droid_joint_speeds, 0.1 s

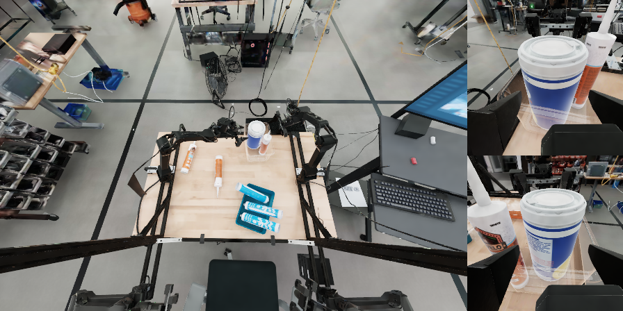R joints -77 106 77 -57 -70 -86, 301 -230 186, -17 92 -34, 98 18 0, 79. L joints 31 114 78 14 11 5, 261 -61 185, 29 -89 -37, -95 -31 0, 79. Camera -296 -1 1031, 42 1 -91, 1 -100 -1

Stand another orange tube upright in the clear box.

[-0.13, -1.07, -0.58, 0.23, 0.84, 0.25, 0.00, 0.28, -0.57, -0.12, -1.50, 0.04, -0.32, 0.00]
